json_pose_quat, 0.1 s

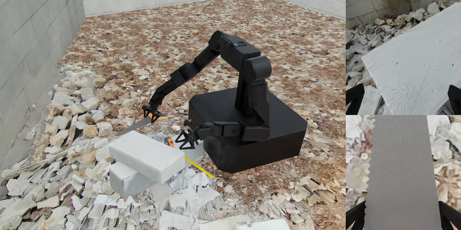R 446 -407 44, 46 18 -87, 37 -93 0, 83. L 441 238 309, 94 2 -35, -10 -95 -31, 99. Camera 891 1434 1375, -27 -78 -56, -95 33 0
{"right": {"position": [0.446, -0.407, 0.044], "rotation": [0.047, -0.950, -0.182, -0.249], "gripper": 0.083}, "left": {"position": [0.441, 0.238, 0.309], "rotation": [0.101, -0.812, 0.130, -0.560], "gripper": 0.099}}

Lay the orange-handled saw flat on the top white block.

{"right": {"position": [0.448, -0.406, 0.049], "rotation": [0.048, -0.949, -0.182, -0.252], "gripper": 0.042}}
